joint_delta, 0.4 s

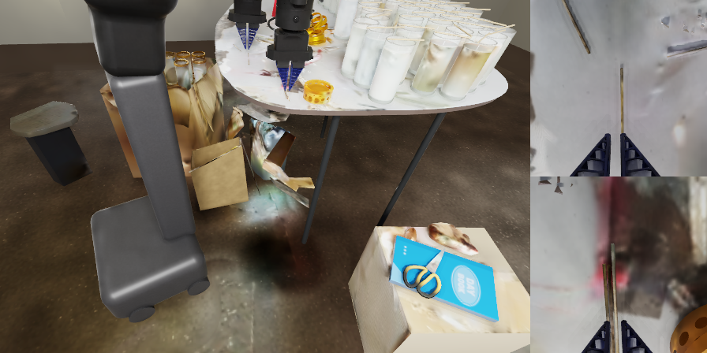R joints -96 -75 98 -120 90 -63 91, 317 -226 18, 2 5 -100, 91 -43 0, 11. L joints -84 42 -68 -105 83 91 -58, 323 49 42, 2 6 -100, 91 -43 -1, 10. Camera -124 -853 387, 38 62 -69, 87 -48 5

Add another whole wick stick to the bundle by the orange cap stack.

R459506474489456461516499 L534719524369543488577520
